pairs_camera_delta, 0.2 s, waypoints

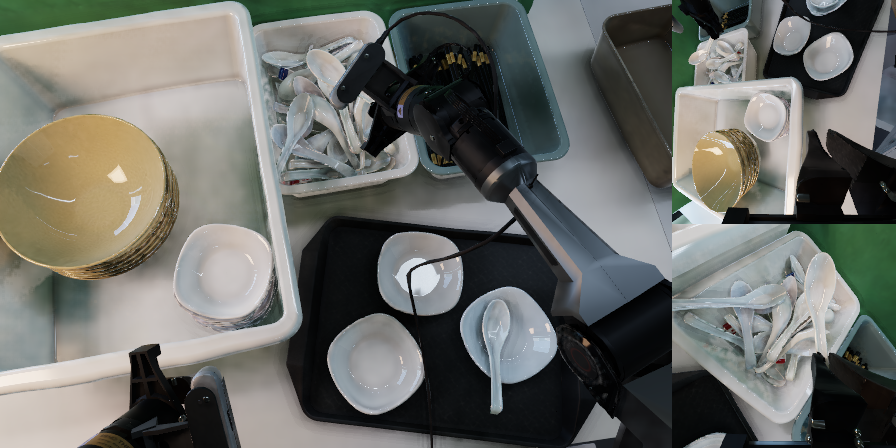R 64 -168 742, -24 -25 94, 57 -82 -7, 13. L -133 171 542, 30 -14 94, 21 97 8, 15. Camera 793, 0 -34 -94

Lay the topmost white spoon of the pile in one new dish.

R: position x=-2 y=-2 z=-5 rotation rx=+1.3 ry=-0.7 rz=-0.8 grip=-13 | L: position x=+0 y=+0 z=+0 grip=+1
